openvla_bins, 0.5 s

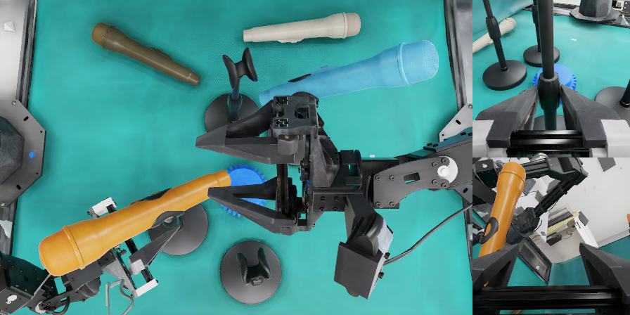R -22 12 418, -99 1 11, -9 -70 -71, 69. L -106 101 660, 85 -46 25, 51 85 -15, 22. Camera 798, -1 -20 -98

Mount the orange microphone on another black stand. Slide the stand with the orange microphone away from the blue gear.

128 128 128 128 128 129 255 133 150 125 128 139 177 0
